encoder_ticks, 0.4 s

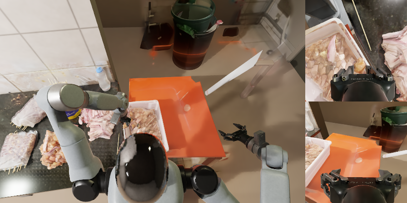R joints -143 47 111 121 55 -32 -50, 298 -459 237, 74 33 -59, 38 -92 -3, 102. L joints 109 78 -49 -115 13 -31 16, 379 142 107, 0 0 -100, 37 93 0, 32. Camera -91 -23 1201, 51 -1 -86, -3 -100 0
420,2586,3306,3423,2670,1682,1483,102,3292,2933,1491,743,2197,1698,2229,32

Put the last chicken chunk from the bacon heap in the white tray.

420,2586,3306,3423,2670,1682,1483,102,3398,2944,1409,758,2191,1754,2305,28
